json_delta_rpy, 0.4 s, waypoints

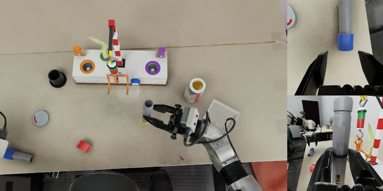R 255 -66 200, 29 94 18, 96 -28 -4, 25. L 175 372 56, -6 -19 -98, -97 23 1, 53. Camera 79 -54 924, 29 0 -96, 1 -100 0

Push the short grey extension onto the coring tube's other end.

{"right": {"position": {"x": -0.2, "y": -0.5, "z": 0.4}, "rotation": {"roll": 0.1, "pitch": 0.0, "yaw": -0.1}, "grip": 0.00}, "left": {"position": {"x": -6.7, "y": -4.2, "z": 3.9}, "rotation": {"roll": -0.7, "pitch": -2.3, "yaw": 0.3}, "grip": 0.62}}
